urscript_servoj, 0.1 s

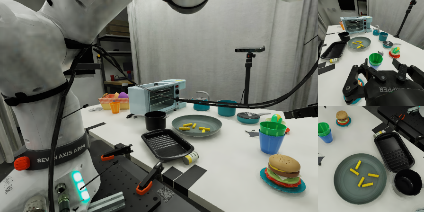R joints -37 53 -23 -79 71 82 40, 555 -358 168, 46 77 -44, 87 -50 3, 88. Camera -58 -390 337, 67 70 -26, 71 -70 -6
servoj([-0.6425, 0.9208, -0.3973, -1.3712, 1.2462, 1.4258, 0.6981])
rq_move(0)

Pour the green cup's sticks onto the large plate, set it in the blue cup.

servoj([-0.6476, 0.9362, -0.3981, -1.3449, 1.2241, 1.3921, 0.7190])
